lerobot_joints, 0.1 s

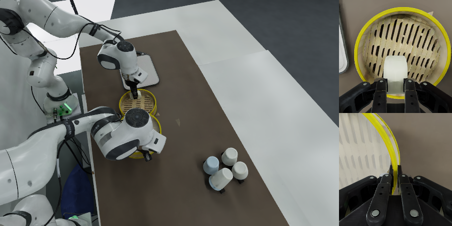R joints 13 -20 8 -139 10 123 12, 404 -214 176, -1 12 -99, 9 -99 -12, 9. L joints -20 -4 -14 -131 -1 128 -28, 438 164 114, -1 1 -100, -3 -100 -1, 25. Camera 396 -576 1003, 18 53 -83, 95 -32 0
{"right_j1.pos": 13.0, "right_j2.pos": -19.6, "right_j3.pos": 8.0, "right_j4.pos": -139.5, "right_j5.pos": 9.5, "right_j6.pos": 122.8, "right_j7.pos": 11.9, "right_grip.pos": 10, "left_j1.pos": -19.8, "left_j2.pos": -4.3, "left_j3.pos": -14.0, "left_j4.pos": -131.5, "left_j5.pos": -0.7, "left_j6.pos": 128.0, "left_j7.pos": -27.7, "left_grip.pos": 28}

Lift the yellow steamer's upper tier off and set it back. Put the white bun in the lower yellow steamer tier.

{"right_j1.pos": 12.8, "right_j2.pos": -19.6, "right_j3.pos": 8.2, "right_j4.pos": -139.5, "right_j5.pos": 9.6, "right_j6.pos": 122.8, "right_j7.pos": 11.9, "right_grip.pos": 0, "left_j1.pos": -20.2, "left_j2.pos": -1.6, "left_j3.pos": -14.6, "left_j4.pos": -131.6, "left_j5.pos": -0.4, "left_j6.pos": 131.7, "left_j7.pos": -30.4, "left_grip.pos": 0}
